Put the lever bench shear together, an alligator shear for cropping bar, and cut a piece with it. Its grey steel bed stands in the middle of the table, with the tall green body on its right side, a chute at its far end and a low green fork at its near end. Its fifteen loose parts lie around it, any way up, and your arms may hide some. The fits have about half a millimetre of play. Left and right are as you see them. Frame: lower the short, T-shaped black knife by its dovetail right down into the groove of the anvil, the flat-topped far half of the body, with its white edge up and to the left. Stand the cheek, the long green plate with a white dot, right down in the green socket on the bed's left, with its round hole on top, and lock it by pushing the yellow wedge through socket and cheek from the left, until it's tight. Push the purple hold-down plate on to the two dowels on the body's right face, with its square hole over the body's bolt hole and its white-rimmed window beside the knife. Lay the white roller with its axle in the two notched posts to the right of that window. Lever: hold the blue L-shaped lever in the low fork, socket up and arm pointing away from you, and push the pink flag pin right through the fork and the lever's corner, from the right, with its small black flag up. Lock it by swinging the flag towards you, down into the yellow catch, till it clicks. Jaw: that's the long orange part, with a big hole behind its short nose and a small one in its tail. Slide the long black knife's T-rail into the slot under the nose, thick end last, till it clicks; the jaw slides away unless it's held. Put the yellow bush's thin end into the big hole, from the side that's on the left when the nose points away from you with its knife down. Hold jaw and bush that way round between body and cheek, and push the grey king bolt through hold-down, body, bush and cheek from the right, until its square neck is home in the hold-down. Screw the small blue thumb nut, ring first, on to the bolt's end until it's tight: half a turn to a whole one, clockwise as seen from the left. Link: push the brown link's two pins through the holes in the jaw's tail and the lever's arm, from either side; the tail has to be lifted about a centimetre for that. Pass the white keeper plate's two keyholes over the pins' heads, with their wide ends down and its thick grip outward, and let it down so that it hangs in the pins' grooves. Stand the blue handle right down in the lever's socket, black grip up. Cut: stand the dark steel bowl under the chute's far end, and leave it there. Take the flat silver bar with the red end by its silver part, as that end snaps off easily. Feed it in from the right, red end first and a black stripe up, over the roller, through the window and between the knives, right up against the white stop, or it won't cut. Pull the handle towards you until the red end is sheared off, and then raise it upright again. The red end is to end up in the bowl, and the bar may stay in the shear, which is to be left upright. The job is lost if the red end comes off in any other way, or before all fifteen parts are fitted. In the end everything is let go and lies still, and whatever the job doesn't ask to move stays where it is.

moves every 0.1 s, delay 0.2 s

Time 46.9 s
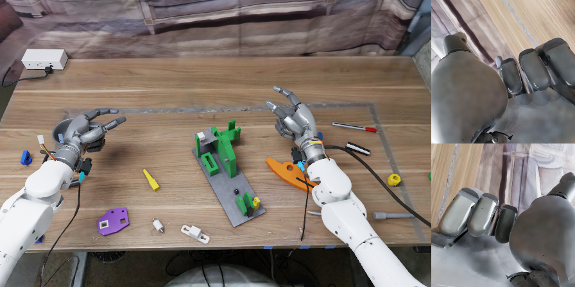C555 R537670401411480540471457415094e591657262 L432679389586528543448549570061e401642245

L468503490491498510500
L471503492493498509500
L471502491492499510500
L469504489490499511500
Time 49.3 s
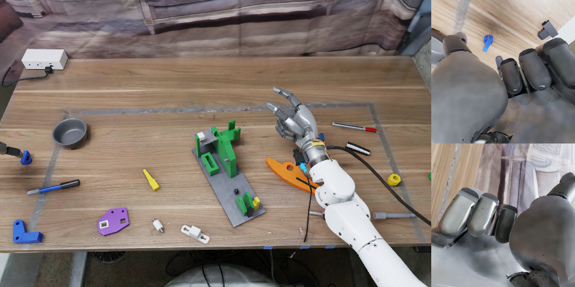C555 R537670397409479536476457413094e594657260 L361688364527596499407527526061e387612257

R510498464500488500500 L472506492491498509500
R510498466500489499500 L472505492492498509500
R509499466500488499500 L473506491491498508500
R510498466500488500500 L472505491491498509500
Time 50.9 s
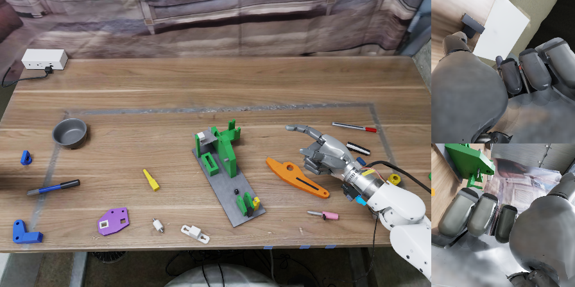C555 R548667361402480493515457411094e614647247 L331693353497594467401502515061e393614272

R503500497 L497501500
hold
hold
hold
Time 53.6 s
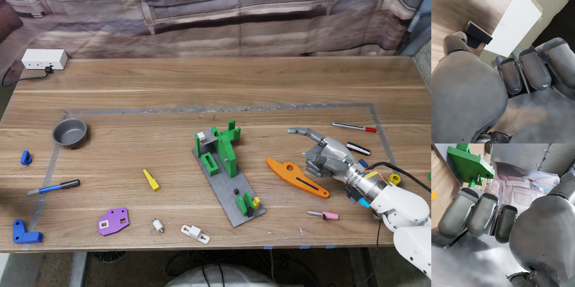C555 R549667359402480491517457411094e615646246 L331704351497598482401500516061e391620262

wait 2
L500503499
L500506498
L501508498
L502509499
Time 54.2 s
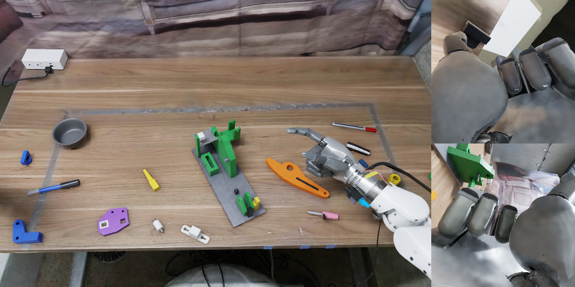C555 R549667359402480491517457411094e615646246 L330704351497598482401500516061e391620262

L502509499
L502507499
L502507500
L501508500
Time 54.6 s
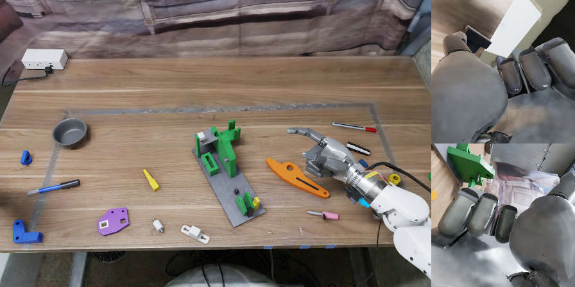C555 R549667359402480491517457411094e615646246 L330707350497598482401500516061e392622262

L502509500
L502509499
L502509500
L501507500
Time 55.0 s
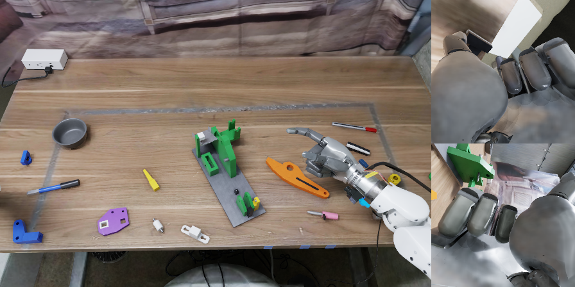C555 R549667359402480491517457411094e615646246 L330710349497598482401500516061e393623263

L501507500
L501508500
L502508499
L502506499500499500460
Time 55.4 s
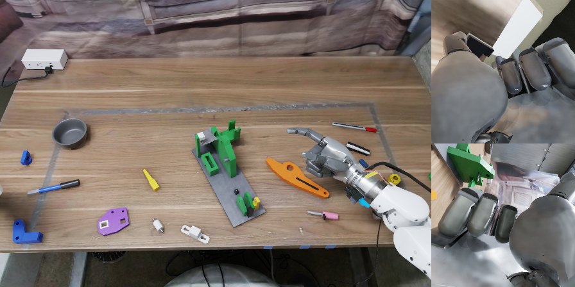C555 R549667359402480491517457411094e615646246 L330712349497598482401500516061e394624263

L502504500500499500460
L502503501500500500460
L503502501500500499460
L500500500500500500460
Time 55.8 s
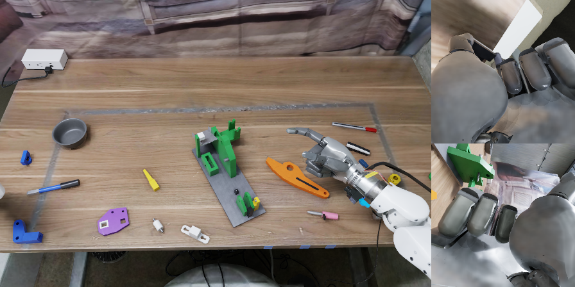C555 R549667359402480491517457411094e615646246 L330714349497598482401499515044e394625264

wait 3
L508487501501500497490
L516475501502500495490
L517468503503501495490
L526478504503501493490
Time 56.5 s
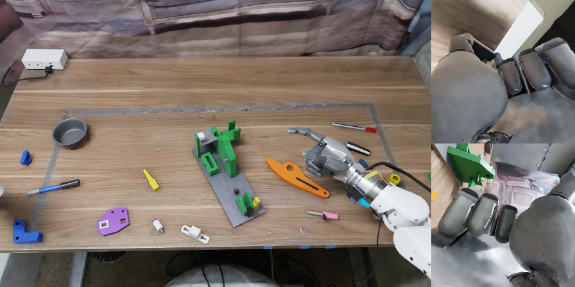C555 R549667359402480491517457411094e615646246 L332711349500599483401502514044e393624262

L532485504504501491490
L537489504504501489490
L520491502503501494490
L521491502503501494490
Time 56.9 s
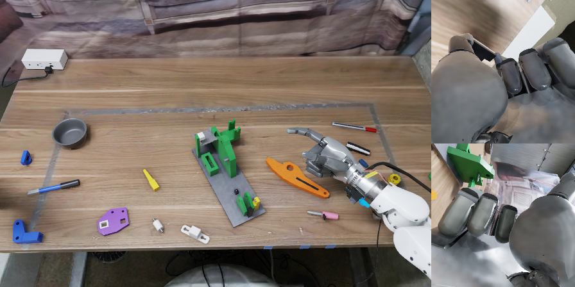C555 R549667359402480491517457411094e615646246 L343703350511599488402513515044e389618257

L529491502504500491490
L535488504505501490490
L520491503503501494490
L520491502503501494490e500505492
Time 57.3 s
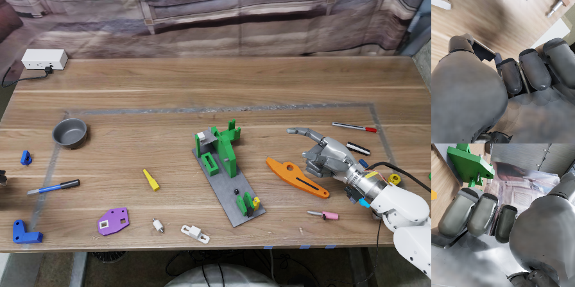C555 R549667359402480491517457411094e615646246 L354700351523597493404524517044e387617253

L529490502503500491490e500507490
L537490502504500489490
L523493502503500493490
R495500501495499503460 L522493502503500493490
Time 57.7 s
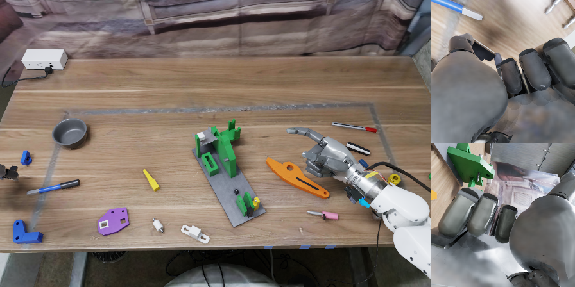C555 R549667359402480491517457411094e615646246 L364696352533594497407533518044e387617250

R491500501491499506460 L530491502504500491490
R488501501490500507462 L536489503505501489490
R492501500494500504477 L521493502503501493490
R492501500494500505494 L521493502503500494490
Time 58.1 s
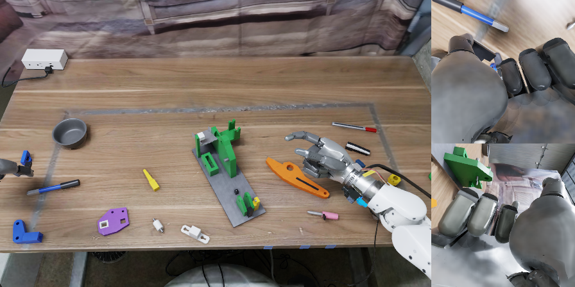C555 R548667360403476492519452414052e615646246 L374694353543590501411541520044e387619247

R491501502492500507500 L530491503504500491490
R488502501490500507500 L537490503504501489490
R492501500494500504500 L522493502503500493490
R492500500494500504500 L523492502503500493490
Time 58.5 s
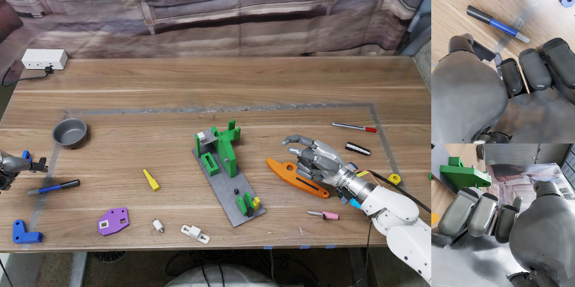C555 R544667360406466496524444421027e614646245 L386690355554584506418552524044e388622244

R491500502491500506500 L530491501504500490490
R488500501490500507500 L536489502505501489490
R492500500495500504500 L521493501503500493490e501503496
R492501500494500504500 L521493502503500493490e501502497
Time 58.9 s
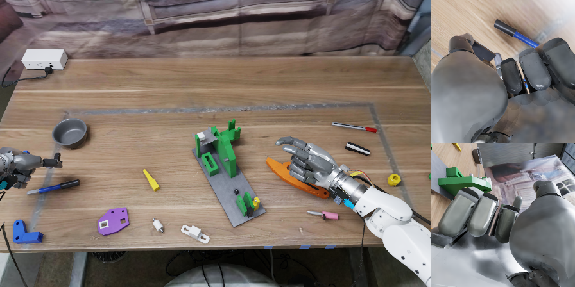C555 R541667361409459501528437427027e614647245 L397687356564576510425560527044e390626242

R491501501491500506500 L526491503504500492490
R488501500490500507500 L535489503504501489490
R493500500495500504500 L522493501502500493490
R493500501494500505500 L521492502503500494490
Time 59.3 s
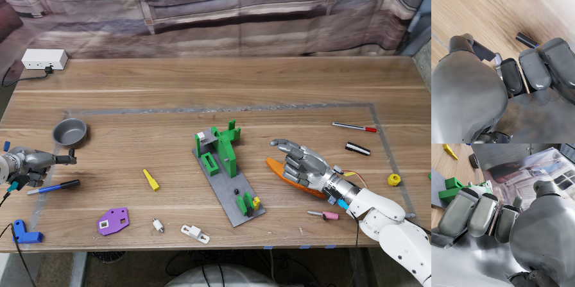C555 R537667361412453506532431435027e614647244 L408684357573567513432567530044e391629241

R491500502491500507500 L530490503504500491490e505509496
R488500501491500507500 L538489502504501488490e506511495
R492500501495500504500 L519493502503500494490
R492501501494500504500 L521493502503500494490
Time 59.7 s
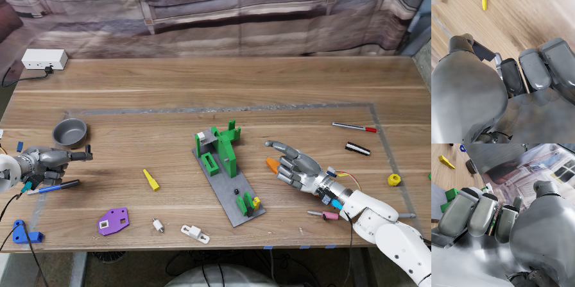C555 R534667362416447511538427442027e613648244 L419681358580557516441573534044e394634240

R490501502491500506500 L529491502504500491490
R488499501490499507500 L537489502504501488490e509512495
R492499501495499504500 L522493502503500493490e502503496
R493498501495500504500 L520494502503500494490
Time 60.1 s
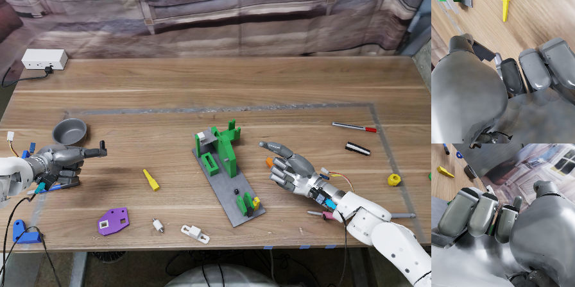C555 R531668362420443518543424451027e612649243 L430677359586547518450578538044e397638239

R491499502492501506500 L529493501504500491490
R488500501490500507500 L537490501504501489490
R492500501494500504500 L523494500502501493490e504505497
R493499501495500504500 L523493501503500493490e503503497
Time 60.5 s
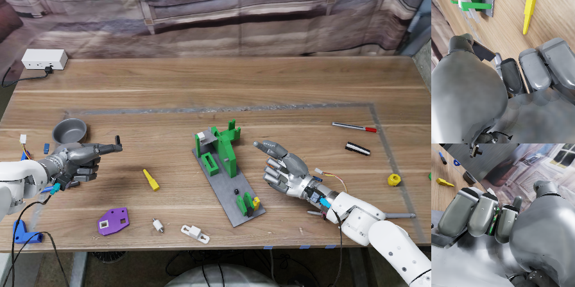C555 R528668362424440524548423459027e611650243 L440674360591536520459581542044e400642238

R491499502492500506500 L527492503504500492490
R488500502490500507500 L537492500504501489490
R493499502495500505500 L524494500502501493490
R493498501495500505500 L524494500502500493490
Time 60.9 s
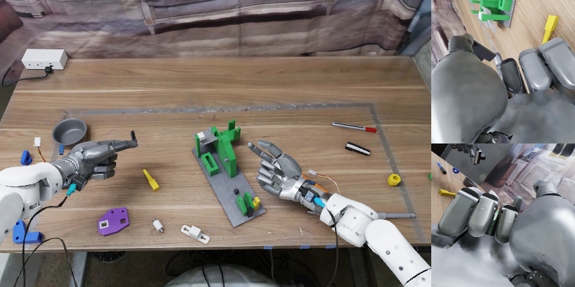C555 R525668362428438530553422466027e609651243 L449671362594526521467582546044e403645237

R491499502492500506500 L530491502504500491490
R488499501490499507500 L540489501504501488490
R492499501494499504500 L525495500502501492490
R493498502495500504500 L524494500502501493490
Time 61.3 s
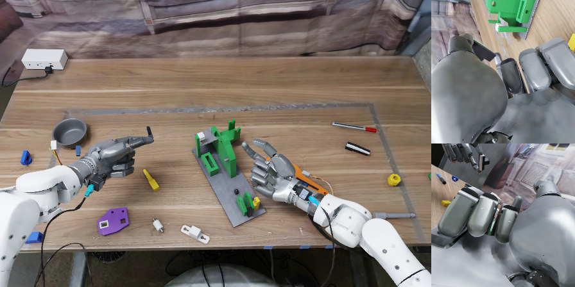C555 R521668363434436539560424476027e607653243 L462668363597512522478583551044e409650236

R491499503492500506500 L529491502504500491490
R488498502491500507500 L538490501504501488490
R492498501495500504500 L525494500502501492490
R491499500495500504500 L524495500502500493490
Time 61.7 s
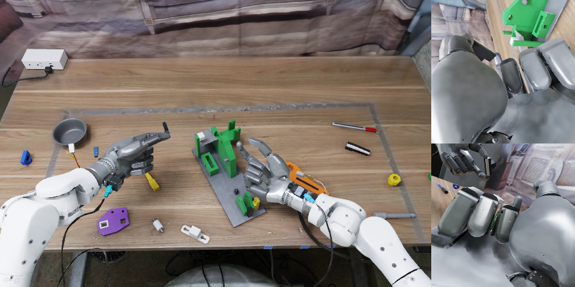C555 R518668364438436546565426485027e605654243 L473664364598499522489583555044e415655235

R490500501491500506500 L530492502504500491490
R487499501490499507500 L539491500504501488490e518509500
R492499501495499504500 L525496500502501493490e510505500
R492499501495500504500 L524496500501501493490
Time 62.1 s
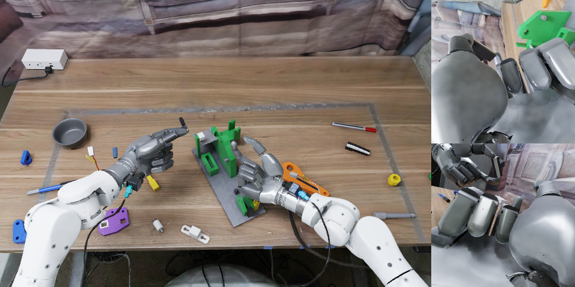C555 R516668364443437552570429491027e603655243 L482661365597488521497581559044e421658235

R492500502493500506500 L526492502503500492490
R490499501493500506500 L530491501503501491490
R492500501494500504500 L525493501502501493490
R495499501496500502500 L516495501502500495490
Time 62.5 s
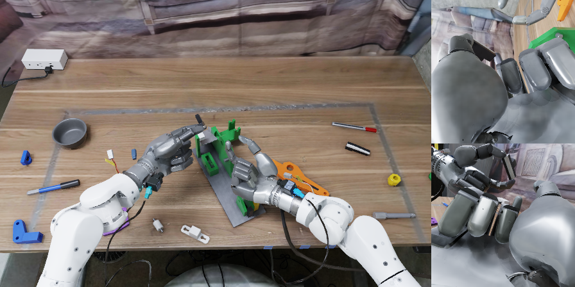C555 R512668364448439559575434499027e600657243 L493659366595475520507577563044e427661235

R493496502497500502500 L507496501
R491493503497500503500 L502499500
R490492503497500503500
R492493503497500502500
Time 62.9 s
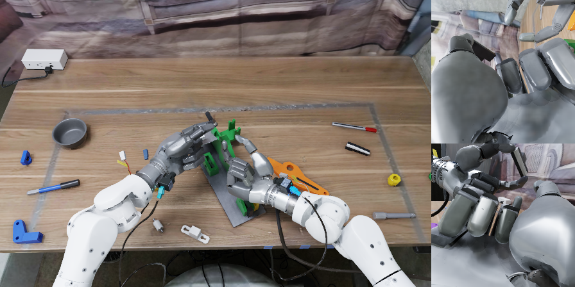C555 R510668365450441563577437503027e599658243 L499657366593469519512575565044e431662235

R492494503498500502500
R492493503498499502500
R493494502498499502500
R494494503498500502500
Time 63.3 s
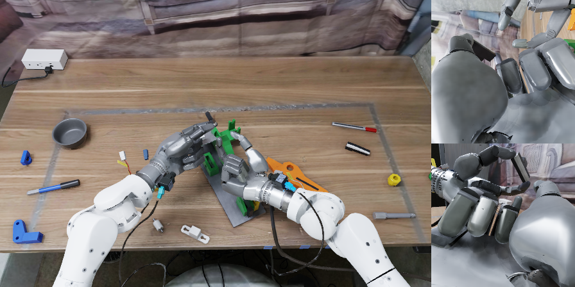C555 R507665366452442566580440506027e596659244 L499657366593469519512575565044e431662235

R495497501
R497497500
hold
hold
